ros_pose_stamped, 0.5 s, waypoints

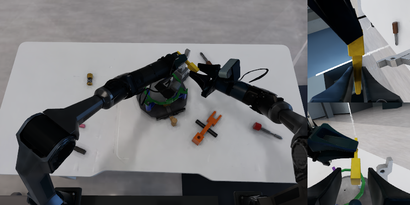R 399 -120 196, 57 80 -20, 77 -60 -21, 37. L 430 -68 209, 59 -76 -27, 6 38 -92, 12. Camera 2 1 852, 40 2 -92, 2 -100 -1
right_pose: {position: {x: 0.3991, y: -0.1198, z: 0.1960}, orientation: {x: -0.722, y: -0.275, z: -0.529, w: 0.350}}
right_gripper: {position: 0.0365}
left_pose: {position: {x: 0.4301, y: -0.0684, z: 0.2091}, orientation: {x: -0.152, y: 0.783, z: -0.538, w: 0.274}}
left_gripper: {position: 0.0116}

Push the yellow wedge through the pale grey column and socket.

right_pose: {position: {x: 0.4055, y: -0.1139, z: 0.1932}, orientation: {x: -0.722, y: -0.278, z: -0.530, w: 0.346}}
right_gripper: {position: 0.0357}
left_pose: {position: {x: 0.4299, y: -0.0685, z: 0.2093}, orientation: {x: -0.151, y: 0.783, z: -0.538, w: 0.274}}
left_gripper: {position: 0.0000}
